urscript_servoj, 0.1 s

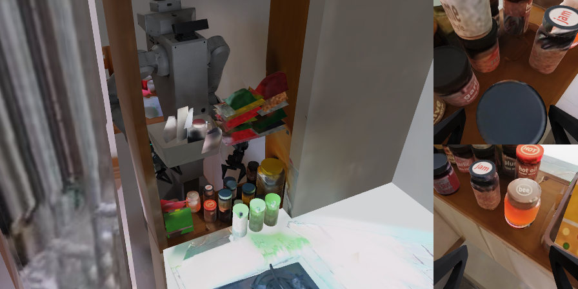R joints 47 -18 -1 126 -2 -19 21, 299 -188 129, 72 42 -55, 50 -87 -1, 83. L joints -26 4 -3 -111 -24 19 49, 400 83 85, 53 -63 -57, -77 -64 -1, 83. Camera 1735 -724 1374, -73 39 -56, 48 88 0
servoj([0.8276, -0.3210, -0.0182, 2.2047, -0.0338, -0.3349, 0.3684]) # right
rq_move(21) # right
servoj([-0.4453, 0.0706, -0.0459, -1.9366, -0.4144, 0.3264, 0.8544]) # left
rq_move(20) # left

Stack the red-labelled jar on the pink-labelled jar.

rq_move(15) # right
servoj([-0.4389, 0.0763, -0.0587, -1.9296, -0.4075, 0.3301, 0.8402]) # left
rq_move(114) # left
